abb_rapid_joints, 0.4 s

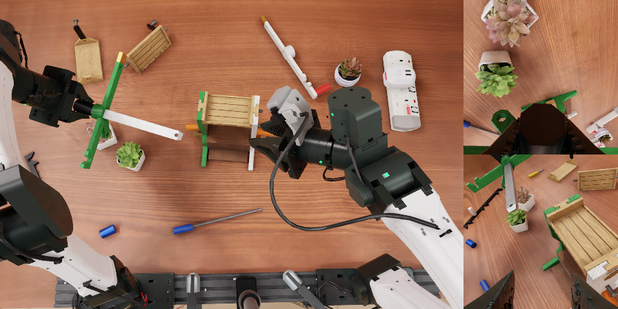R joints 25 64 52 -25 -34 -9, 258 -32 244, 37 78 -51, 82 -53 -20, 37. L joints 19 107 100 -83 24 -48, 349 305 183, 12 -38 -92, 91 -32 25, 24. Camera 27 19 880, 30 0 -95, -3 -100 -1
T_ROB_R: MoveAbsJ [24.8,64.2,51.5,-24.9,-33.9,-9.4], vmax, fine, tool0;
T_ROB_R: g_MoveTo 37.5;
T_ROB_L: MoveAbsJ [19.2,107.5,99.5,-83.2,23.5,-48.1], vmax, fine, tool0;
T_ROB_L: g_MoveTo 23.8;

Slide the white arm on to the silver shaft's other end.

T_ROB_R: MoveAbsJ [6.4,52.2,43.8,-35.0,-46.8,-28.6], vmax, fine, tool0;
T_ROB_R: g_MoveTo 37.2;
T_ROB_L: MoveAbsJ [16.4,115.9,107.6,-86.1,17.6,-61.4], vmax, fine, tool0;
T_ROB_L: g_MoveTo 0.0;
